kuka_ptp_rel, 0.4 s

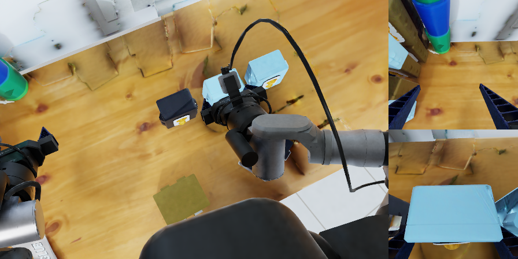R joints -32 -53 61 -119 -1 65 -13, 401 -175 65, 70 6 -71, 9 -100 0, 102. L joints -5 24 9 -136 18 89 74, 409 308 199, 71 6 -70, 8 -100 0, 103. Camera 167 -16 1016, 17 -6 -98, -31 -95 0

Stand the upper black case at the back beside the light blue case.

R: PTP_REL {A1 1.18, A2 -6.63, A3 -0.31, A4 -15.81, A5 -2.89, A6 9.94, A7 -2.05}
R: GRIP(103.4)
